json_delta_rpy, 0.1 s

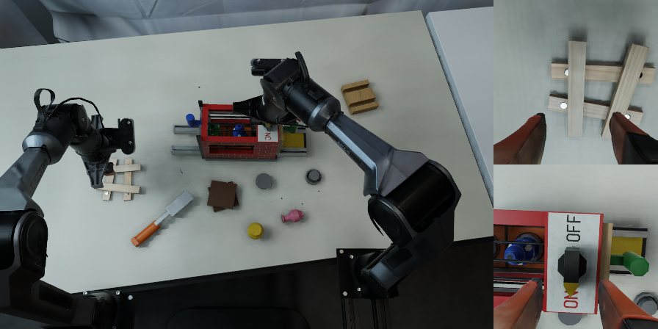R 346 -119 170, 21 -1 -98, -15 -99 -2, 37. L 327 261 80, 1 -1 -100, -100 0 -1, 46. Camera 6 -2 869, 32 -7 -94, -14 -99 2

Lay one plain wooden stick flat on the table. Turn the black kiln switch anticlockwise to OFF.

{"right": {"grip": 0.36}, "left": {"position": {"x": 0.5, "y": 0.0, "z": -2.5}, "rotation": {"roll": 0.0, "pitch": 0.3, "yaw": -0.6}, "grip": 0.45}}
